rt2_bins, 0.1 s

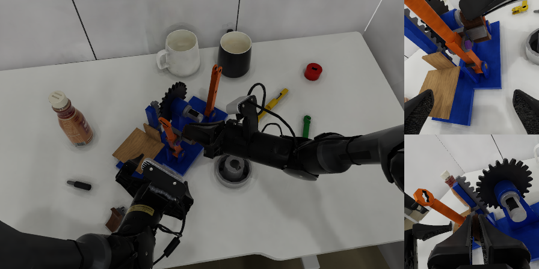R 360 6 132, 47 85 -22, 67 -51 -55, 7. L 295 76 75, 82 -19 -54, -46 -78 -42, 100. Camera 24 15 687, 50 -4 -86, -8 -100 0

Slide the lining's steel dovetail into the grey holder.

0 128 128 128 128 128 128 255 128 128 128 128 128 128 0
